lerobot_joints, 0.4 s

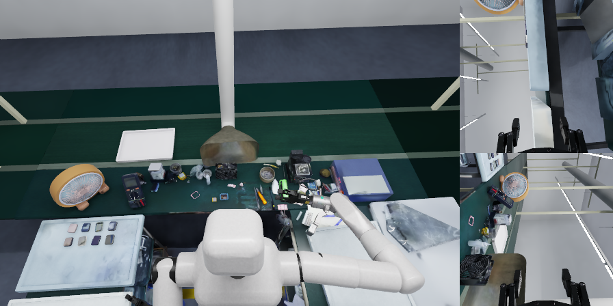R joints -66 82 42 -109 -47 -56 -42, 306 -198 311, 22 98 0, 0 0 100, 57. L joints 68 -4 -7 -92 32 18 69, -51 482 5, 41 91 -6, -3 -5 -100, 57. Camera -119 5 1295, 55 1 -83, -2 -100 -2
{"right_j1.pos": -65.9, "right_j2.pos": 81.7, "right_j3.pos": 42.4, "right_j4.pos": -109.2, "right_j5.pos": -46.7, "right_j6.pos": -55.8, "right_j7.pos": -41.8, "right_grip.pos": 82, "left_j1.pos": 68.3, "left_j2.pos": -3.9, "left_j3.pos": -7.5, "left_j4.pos": -91.5, "left_j5.pos": 31.7, "left_j6.pos": 18.1, "left_j7.pos": 69.1, "left_grip.pos": 81}

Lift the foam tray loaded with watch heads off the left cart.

{"right_j1.pos": -65.9, "right_j2.pos": 81.7, "right_j3.pos": 42.4, "right_j4.pos": -109.2, "right_j5.pos": -46.7, "right_j6.pos": -55.8, "right_j7.pos": -41.8, "right_grip.pos": 82, "left_j1.pos": 68.2, "left_j2.pos": -3.4, "left_j3.pos": -0.4, "left_j4.pos": -99.0, "left_j5.pos": 31.4, "left_j6.pos": 27.6, "left_j7.pos": 68.7, "left_grip.pos": 83}
